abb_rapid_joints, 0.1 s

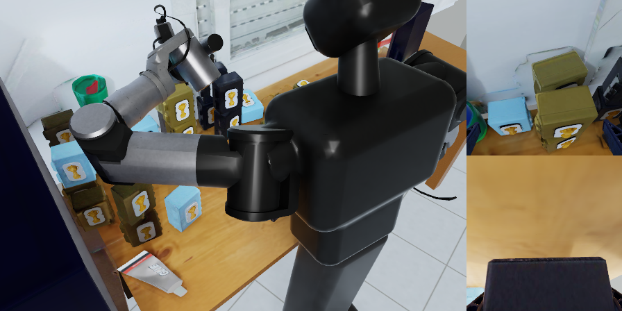R joints -10 -32 23 -108 -71 81 14, 202 -47 49, -16 62 -76, -96 -26 -1, 90. L joints -69 71 -45 -126 44 79 20, 513 173 362, 81 -7 -58, -9 -100 0, 102. Camera -360 473 992, 59 -35 -73, -50 -86 0
T_ROB_R: MoveAbsJ [-9.9,-32.4,22.9,-108.2,-71.0,80.7,13.5], vmax, fine, tool0;
T_ROB_R: g_MoveTo 90.3;
T_ROB_L: MoveAbsJ [-69.0,70.8,-45.0,-126.2,43.9,78.5,20.5], vmax, fine, tool0;
T_ROB_L: g_MoveTo 102.3;

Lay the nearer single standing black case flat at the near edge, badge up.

T_ROB_R: MoveAbsJ [-10.1,-32.0,23.2,-106.8,-71.5,80.6,13.0], vmax, fine, tool0;
T_ROB_R: g_MoveTo 48.9;
T_ROB_L: g_MoveTo 103.4;
